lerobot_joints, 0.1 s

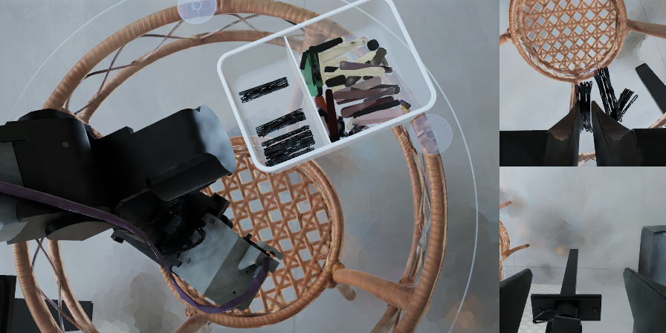R joints -10 85 111 -86 -5 -10, 275 -439 323, 50 0 -87, 2 -100 1, 87. L joints -69 96 55 -34 15 50, 96 103 28, -16 -32 -93, -86 51 -3, 10. Camera 13 -29 700, 21 9 -97, 2 -100 -9
{"right_j1.pos": -10.3, "right_j2.pos": 84.6, "right_j3.pos": 110.6, "right_j4.pos": -86.5, "right_j5.pos": -5.2, "right_j6.pos": -9.8, "right_grip.pos": 100, "left_j1.pos": -69.0, "left_j2.pos": 96.3, "left_j3.pos": 54.5, "left_j4.pos": -33.6, "left_j5.pos": 15.2, "left_j6.pos": 50.3, "left_grip.pos": 12}

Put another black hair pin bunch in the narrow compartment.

{"right_j1.pos": -10.3, "right_j2.pos": 84.6, "right_j3.pos": 110.6, "right_j4.pos": -86.5, "right_j5.pos": -5.2, "right_j6.pos": -9.8, "right_grip.pos": 100, "left_j1.pos": -67.3, "left_j2.pos": 89.2, "left_j3.pos": 59.2, "left_j4.pos": -37.8, "left_j5.pos": 14.0, "left_j6.pos": 45.1, "left_grip.pos": 0}
